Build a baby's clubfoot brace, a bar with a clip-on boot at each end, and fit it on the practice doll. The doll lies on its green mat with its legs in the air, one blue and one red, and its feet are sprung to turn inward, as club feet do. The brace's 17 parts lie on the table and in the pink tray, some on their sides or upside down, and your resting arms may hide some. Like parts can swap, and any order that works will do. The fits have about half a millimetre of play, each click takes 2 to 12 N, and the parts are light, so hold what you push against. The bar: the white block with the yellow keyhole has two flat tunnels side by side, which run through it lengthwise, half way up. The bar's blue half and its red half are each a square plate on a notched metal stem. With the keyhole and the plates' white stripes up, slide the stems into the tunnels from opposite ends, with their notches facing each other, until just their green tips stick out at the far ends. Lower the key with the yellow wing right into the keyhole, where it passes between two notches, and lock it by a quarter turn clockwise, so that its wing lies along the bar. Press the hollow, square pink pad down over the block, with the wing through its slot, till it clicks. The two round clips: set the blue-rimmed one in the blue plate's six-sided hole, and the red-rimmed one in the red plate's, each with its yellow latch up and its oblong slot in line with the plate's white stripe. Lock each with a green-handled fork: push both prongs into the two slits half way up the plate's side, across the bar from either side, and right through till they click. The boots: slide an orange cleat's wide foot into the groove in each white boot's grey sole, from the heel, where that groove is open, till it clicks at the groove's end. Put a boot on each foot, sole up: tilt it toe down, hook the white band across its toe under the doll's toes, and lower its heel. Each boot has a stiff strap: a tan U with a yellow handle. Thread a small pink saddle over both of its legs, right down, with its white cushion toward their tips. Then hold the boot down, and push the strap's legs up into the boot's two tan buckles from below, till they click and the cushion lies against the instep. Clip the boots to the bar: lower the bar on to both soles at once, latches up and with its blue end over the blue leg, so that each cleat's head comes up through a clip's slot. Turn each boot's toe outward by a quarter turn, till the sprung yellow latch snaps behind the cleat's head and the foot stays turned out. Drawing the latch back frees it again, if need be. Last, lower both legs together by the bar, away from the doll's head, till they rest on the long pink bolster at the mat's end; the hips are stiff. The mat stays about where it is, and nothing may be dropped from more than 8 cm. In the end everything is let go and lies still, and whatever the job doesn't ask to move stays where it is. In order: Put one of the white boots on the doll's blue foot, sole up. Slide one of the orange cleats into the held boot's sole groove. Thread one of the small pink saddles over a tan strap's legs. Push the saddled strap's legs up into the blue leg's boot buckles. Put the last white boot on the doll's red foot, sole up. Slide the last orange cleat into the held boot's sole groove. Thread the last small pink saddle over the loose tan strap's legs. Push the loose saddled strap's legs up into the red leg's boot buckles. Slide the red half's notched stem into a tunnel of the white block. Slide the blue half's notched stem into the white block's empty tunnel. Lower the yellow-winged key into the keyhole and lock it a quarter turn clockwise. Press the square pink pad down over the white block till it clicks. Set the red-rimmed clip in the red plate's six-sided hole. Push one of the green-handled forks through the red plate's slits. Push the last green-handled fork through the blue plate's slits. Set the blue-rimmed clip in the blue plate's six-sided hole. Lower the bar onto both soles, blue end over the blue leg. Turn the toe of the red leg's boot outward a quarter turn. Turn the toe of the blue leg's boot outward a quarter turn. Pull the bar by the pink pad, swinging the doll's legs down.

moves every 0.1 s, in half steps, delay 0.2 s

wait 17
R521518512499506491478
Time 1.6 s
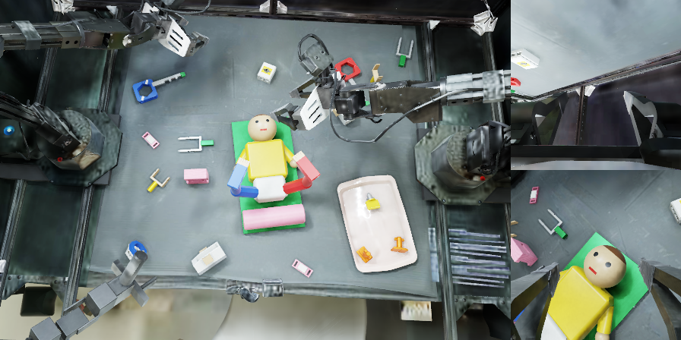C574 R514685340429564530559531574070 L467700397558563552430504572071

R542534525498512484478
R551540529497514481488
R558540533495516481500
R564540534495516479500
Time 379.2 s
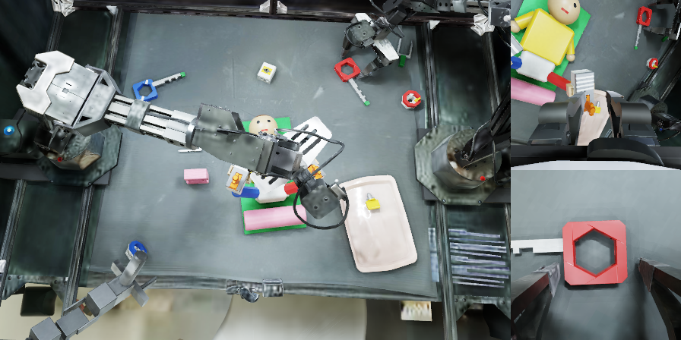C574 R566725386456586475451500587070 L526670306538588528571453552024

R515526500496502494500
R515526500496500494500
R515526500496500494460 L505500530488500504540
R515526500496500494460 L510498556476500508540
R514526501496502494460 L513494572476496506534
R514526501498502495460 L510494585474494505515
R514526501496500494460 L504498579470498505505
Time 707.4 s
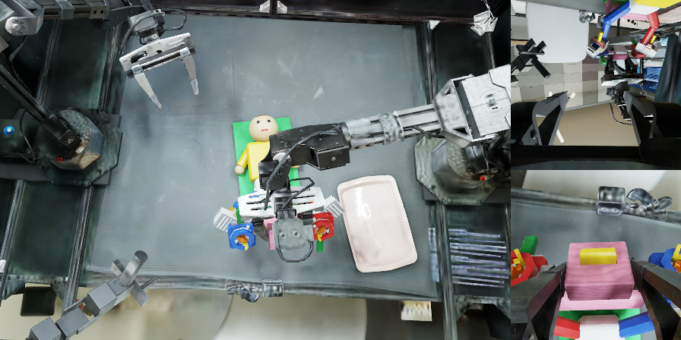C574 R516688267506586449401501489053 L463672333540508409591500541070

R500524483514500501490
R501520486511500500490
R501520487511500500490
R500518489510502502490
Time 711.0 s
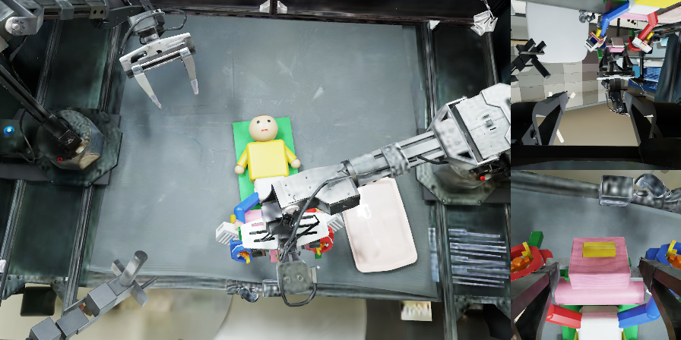C574 R517690263506595470401502488070 L463672333540508409591500541070

R494410528
R496410526
R498434521498502506500
R499458513
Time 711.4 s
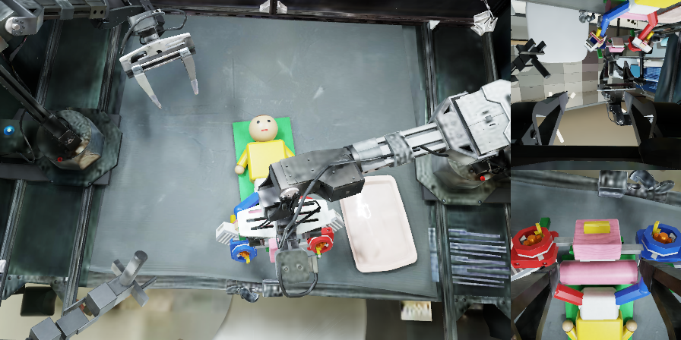C574 R516679267506595471401503488070 L463672333540508409591500541070

R500474504
R499478504
R500480504
R500478504
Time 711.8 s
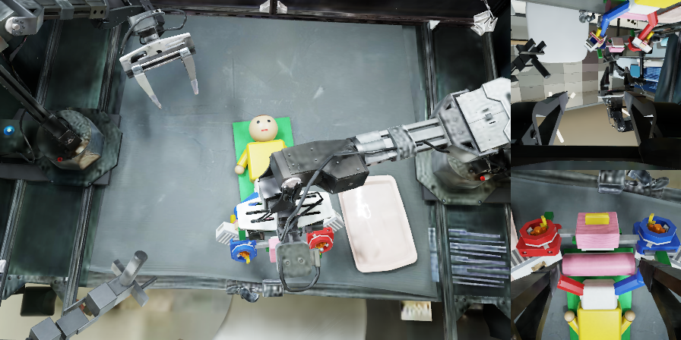C574 R516675268506595471401503488070 L463672333540508409591500541070

R499480504
R500480504
R499480504
R500480504
R500480504
R500478504
R500480504
R500480504
R500480504
R500480504
R500480504
R500480504
R500480504
R500480504
R501484503
R499492502
R499494502
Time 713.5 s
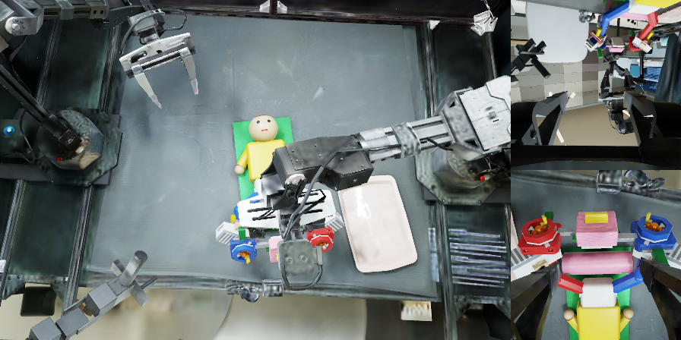C574 R516673269504595470401501489070 L463672333540508409591500541070

done
